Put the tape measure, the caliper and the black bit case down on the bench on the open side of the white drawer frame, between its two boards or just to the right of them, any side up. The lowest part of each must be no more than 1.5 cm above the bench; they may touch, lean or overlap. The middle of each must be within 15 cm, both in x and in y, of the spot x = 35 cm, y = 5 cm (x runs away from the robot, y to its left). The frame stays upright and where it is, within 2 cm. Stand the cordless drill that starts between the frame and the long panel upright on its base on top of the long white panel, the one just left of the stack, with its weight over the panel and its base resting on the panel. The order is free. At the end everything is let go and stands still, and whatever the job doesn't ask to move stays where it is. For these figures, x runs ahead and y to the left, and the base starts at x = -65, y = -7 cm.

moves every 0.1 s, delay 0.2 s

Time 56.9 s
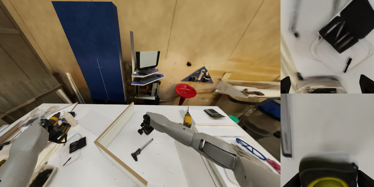C535 R513689354499600499430500571071e594619284 L338667321499600500598501481089e386626225 E500536

R496507503
R499506503
R500507502
R499505501
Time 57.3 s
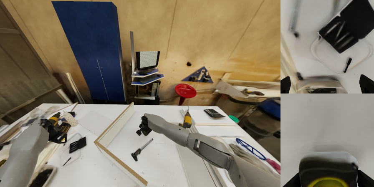C535 R510695355499600499430500571071e589621284 L338667321499600500598501481089e386626225 E500536

R498504501
R497504501
R498504501
R498503502
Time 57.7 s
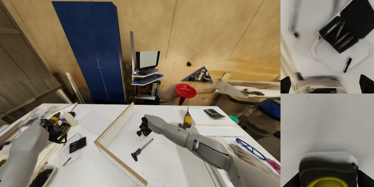C535 R511699355500600499430501571071e588622284 L338667321499600500598501481089e386626225 E500536

R499500502
R498498501
R500497502
R500497501
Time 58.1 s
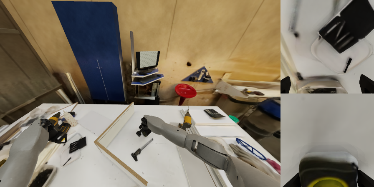C535 R510700356500600499430500571071e587622284 L338667321499600500598501481089e386626225 E500536

R500497501
R500497502
R500497501
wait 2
R500499501500500500520
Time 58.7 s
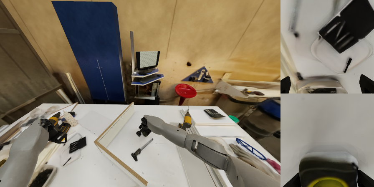C535 R510700356499600499430500571071e587622284 L338667321499600500598501481089e386626225 E500536

R500499501500500500520
R500498500500500500517
R501498500
R500479500
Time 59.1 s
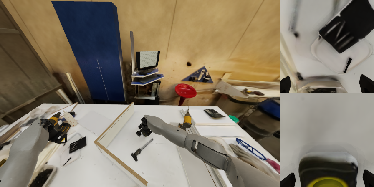C535 R510700356499600499429500571088e587622284 L338667321499600500598501481089e386626225 E500536

R500459500
R499445503
R502443508
R502466505
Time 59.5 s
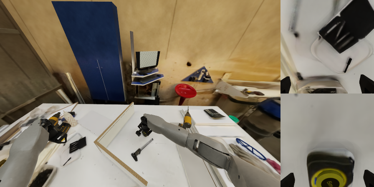C535 R509691354499600498429501570089e589620285 L338667321499600500598501481089e386626225 E500536

R502488501
R502501498
R501504496
R501502498
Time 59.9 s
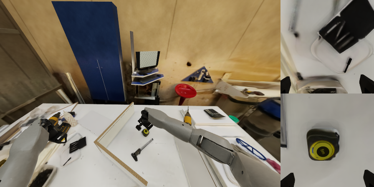C535 R509678357499600501429499570089e592616288 L338667321499600500598501481089e386626225 E500536

hold
hold
R509495488 L501502500499505499500
R518490477 L502505500499510498500
R524489473 L502507501498511497500
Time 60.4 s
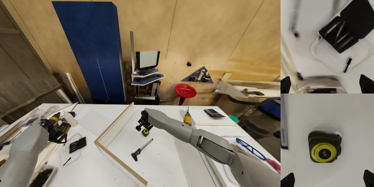C535 R509679356499600500429499571089e594616287 L338668321500600500598500479089e386626225 E500536

R526490473 L501506502499511497500
R525488473e536488491 L501506502499511498500
R523487474e535485492 L501505501499511498500e490489499
R525485477 L501506501498511498500e487486499
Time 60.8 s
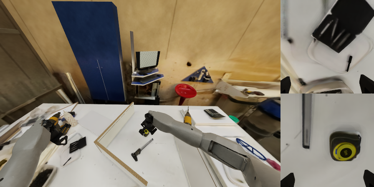C535 R517675346499600499429499571089e605616282 L339671321503600497593496464089e386625226 E500536

R524483478 L498504499497512498500
R522485476 L495504500498511499500
R523488474e531484489 L499505502499510498500
R524489472e532481489 L501505503499511498500e486484501
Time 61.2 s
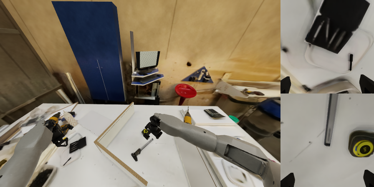C535 R525670336499600500429499571089e617612278 L340675320506600493586491449089e383622226 E500536

R524486475 L502505502499511497500e483480499
R524483479 L494502498498511499500
R524484477 L491501500499511499500
R523487475 L498503502499511498500
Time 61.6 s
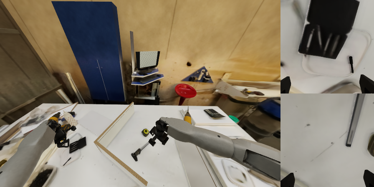C535 R534666324499600499429500571089e629607272 L343678321509599490576487436089e379618227 E500536

R523488473e528479485 L502505503499511497500e490485505
R523488472e528477484 L502506502499512497500e488483504
R524485476 L494502499498511499500
R523483480 L493503502500506500500
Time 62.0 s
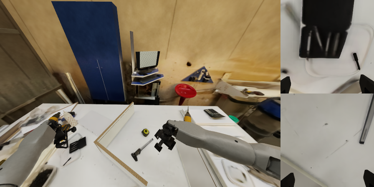C535 R542662314499600499429500571089e639601266 L343682321511598487563483424089e377616229 E500536

R520487479 L498508504501503500500
R517490480 L501511502500503500500e496493503
R514492483 L501511500e494491503
R509494490e510486495 L500505500
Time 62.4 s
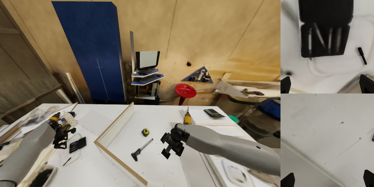C535 R550657305499600500429500570089e648595259 L340683322510599486557483419089e376613231 E500536

R504496497e505489501 L495502503
R501496502 L496503504
R499495505 L499508501e498496501
R499497503 L500508500501501500500e497495500
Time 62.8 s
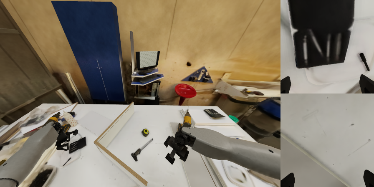C535 R554656300500600498429501571089e652591256 L341688321510598484555481419089e375612232 E500536

R499497502 L501507500
R499497502 L499504501
R499497502e500492505 L499506501
R500498501e501491505 L500505501
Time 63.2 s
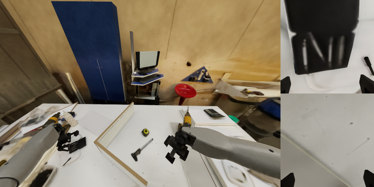C535 R554656301500600499429501571089e652591256 L342692321509598484554482418089e375612232 E500536

R501497502 L500502502e498496501
R500498501 L502501501e498496500
R500501498
R500501498 L499497501
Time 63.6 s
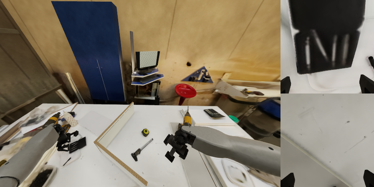C535 R553655302499600501429499571089e652589257 L341693321509598485554482418089e375611233 E500536

L499497501
hold
hold
hold
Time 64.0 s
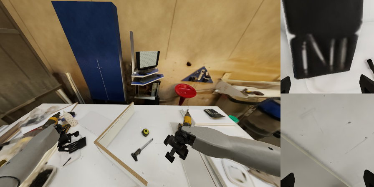C535 R553655301499600500429500571089e652589257 L342694321510598485554482418089e375611233 E500536

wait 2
L497503501501500501500
L494507501502500501500
L496510501502500501500
L499512500502500501500
L505510498
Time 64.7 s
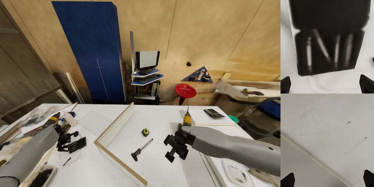C535 R553655302499600500429499571089e652589257 L339695322508599487555485418089e375611233 E500536

L508509494502501500500
L505506493
L505505493501500501500
L504503495
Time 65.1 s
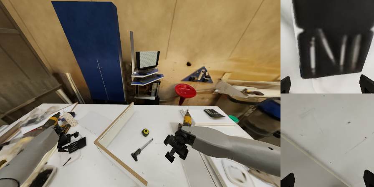C535 R553655302499600500429499571089e652589257 L339697322506599490554488417089e375612231 E500536

L506503497502500501500
L503504496503500502500
L503504495503500502500
L504504493502500501500
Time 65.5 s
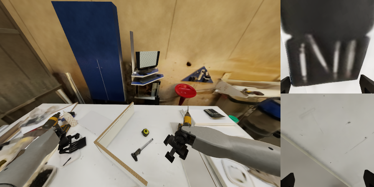C535 R553655302499600500429499571089e652589257 L341699321504600493555492417089e375613228 E500536

L503504494502500501500
L503504495503500502500
L503503496
L503502496
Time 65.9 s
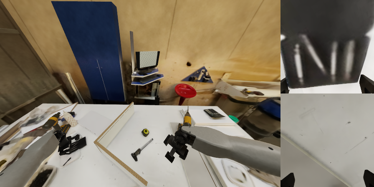C535 R553655302499600500429499571089e652589257 L341700319501600497555497416089e374613224 E500536

L502501498499500499471
L501500499499500499471
L501499500500500499474
L501499500500500500474
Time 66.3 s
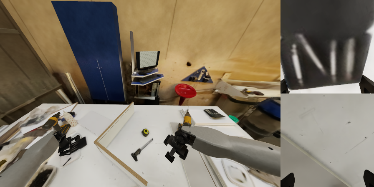C535 R553655302499600500429499571089e652589257 L341701319500600498555498416088e374613222 E500536

L501500500500500500474
hold
L500484500500502500490
L501469500499504500490
L501458501499506500490
L498456502500506501490
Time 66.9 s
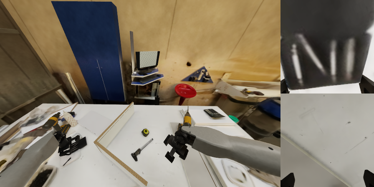C535 R553655302499600500429499571089e652589257 L343699318502600497553497416087e373612221 E500536

L507451505500506501490
L514448504499507501490
L522446506500508500490
L525447506500508500490
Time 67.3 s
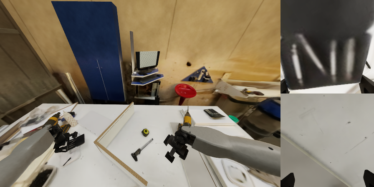C535 R553655302499600500429499571089e652589257 L345682319502600496547495412087e367604218 E500536

L528447506499509501490
L530448506499509501490e483461504
L532449509500509501490e483460508
L532446511500509501490
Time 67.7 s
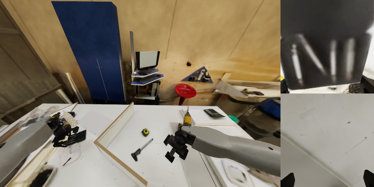C535 R553655302499600500429499571089e652589257 L356663320502600493537493407087e362594217 E500536

L538452514500509501490
L544460516501508500490e497485519
L542473515501508500490e499490520
L540478513500507500490
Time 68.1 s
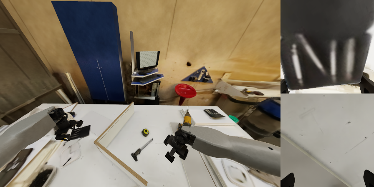C535 R553655302499600500429499571089e652589257 L370646324501600492526492404087e358585221 E500536

L537479515501506500490
L538481519503506500490e504501522
L541490516502506499490e505499522
L539494512500505500490
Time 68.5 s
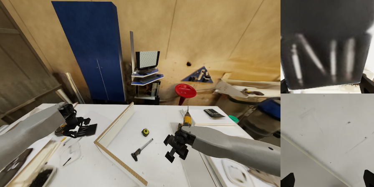C535 R553655302499600500429499571089e652589257 L384640327499599490517490402087e359585227 E500536

L540490515501505500490
L543489520503506498490e509504526
L540494514501506498490e506497524
L538494513500505500490e507497525
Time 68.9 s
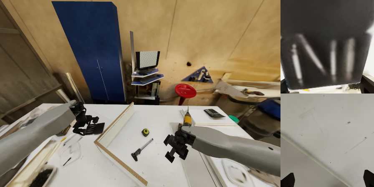C535 R553655302499600500429499571089e652589257 L398640330499599489511489401087e362588235 E500536

L540490516501505500490
L541487519503506499490
L544492516502506498490e512501528
L540496511500505499490e510496527
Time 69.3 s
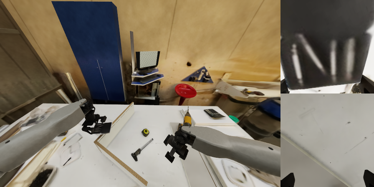C535 R553655302499600500429499571089e652589257 L410640334498599488505488401087e365590243 E500536

L538494512500505500490e511495528
L539488517502505499490
L541487519502505499490
L538493514501505499490
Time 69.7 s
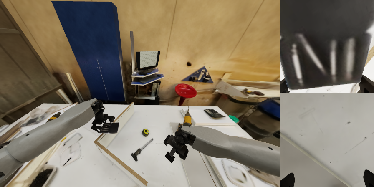C535 R553655302499600500429499571089e652589257 L425642336498599486497486401087e369591252 E500536

L537496513500506499490
L538496513500505499490e516495528
L536494514501505500490e515491529
L535499514502505499490
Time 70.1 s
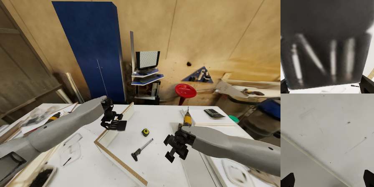C535 R553655302499600500429499571089e652589257 L439641341498599486490486402087e376592262 E500536

L534507514502505499490
L531514511501505499490
L523523507502503499490e510497514
L517530503e505495509
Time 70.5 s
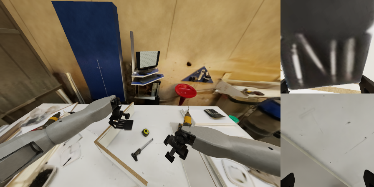C535 R553655302499600500429499571089e652589257 L451643345497599487484487402087e382592270 E500536

L510525504502500500490
L506522509505499499490
L505531504504499499490
L505535499e505508498
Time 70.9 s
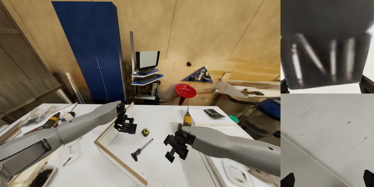C535 R553655302499600500429499571089e652589257 L457656346497599489481489402087e385594273 E500536

L505537496500501500490e505508499
L503535498501501500490
L504529504503500499490
L504531503503500499490
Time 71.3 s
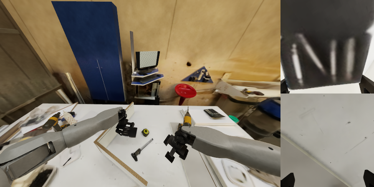C535 R553655302499600500429499571089e652589257 L458671345497600492482491402087e387598272 E500536

L505535500502500499490
L505535498502501499490
L504533497
L503528498
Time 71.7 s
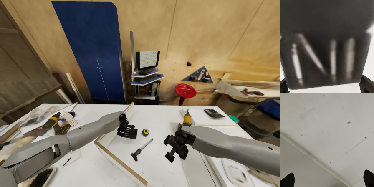C535 R553655302499600500429499571089e652589257 L458683347499600497482496402087e389603271 E500536

L504523499
L504512502
L503509502
L503509501
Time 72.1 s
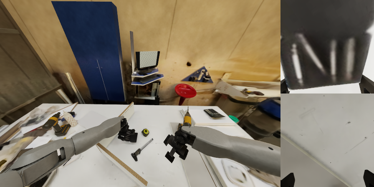C535 R553655302499600500429499571089e652589257 L458695346498600496482496402087e392608269 E500536

L503510500
L502508500
L502507500
L503507501
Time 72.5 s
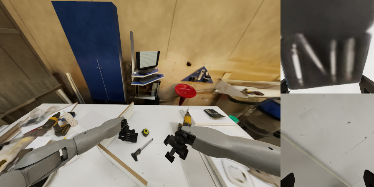C535 R553655302499600500429499571089e652589257 L459698347499600497482497402087e394609269 E500536

L503506501
L503506500
L502504500
L502502500
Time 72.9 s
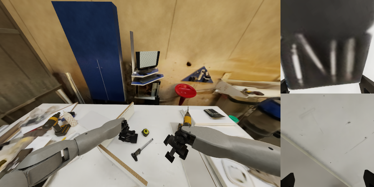C535 R553655302499600500429499571089e652589257 L459701347499600497481497402087e395611269 E500536

hold
hold
hold
hold
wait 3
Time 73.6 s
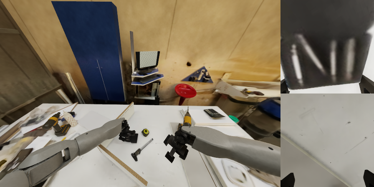C535 R553655302499600500429499571089e652589257 L459701347499600497481497402087e395611269 E500536

hold
L500499500500499500514
L500498500
hold
L499498500
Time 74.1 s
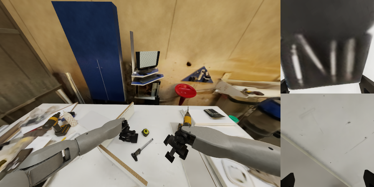C535 R553655302499600500429499571089e652589257 L460702347499600497481497402088e395611269 E500536

L494495502
L490492503
L488481503
L487472502
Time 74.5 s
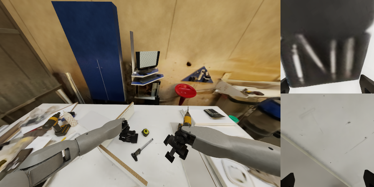C535 R553655302499600500429499571089e652589257 L459702347499600497481497402089e395611269 E500536

L490457504
L494447506
L497443505
L496444504
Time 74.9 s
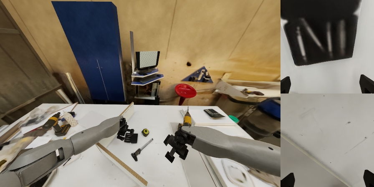C535 R553655302499600500429499571089e652589257 L456692346499600496481496402089e391607269 E500536

L495445503
L495446503
L496465504
L498484503
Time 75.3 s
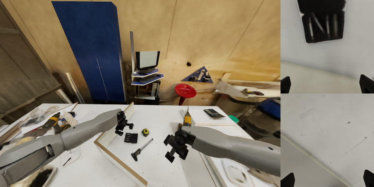C535 R553655302499600500429499571089e652589257 L456671347499600496481496402089e385599270 E500536

L498496500
L498502496
L498501498
L498499499
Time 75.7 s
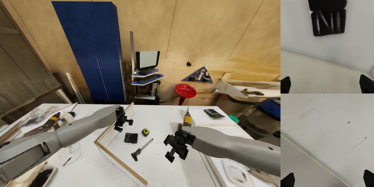C535 R553655302499600500429499571089e652589257 L456663349500600498481498402089e384595271 E500536

L499498500
L499499500
hold
hold
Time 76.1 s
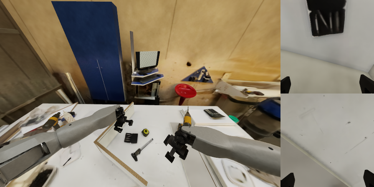C535 R553655302499600500429499571089e652589257 L456664348500600498481498402089e384595271 E500536

hold
hold
hold
hold
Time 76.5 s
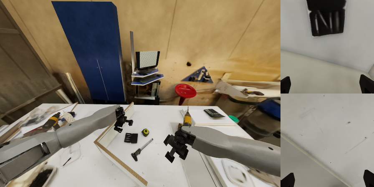C535 R553655302499600500429499571089e652589257 L456664348500600498482498402089e384595271 E500536

hold
hold
hold
hold
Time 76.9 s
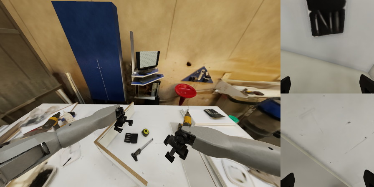C535 R553655302499600500429499571089e652589257 L456664348500600498482498402089e384595271 E500536

hold
hold
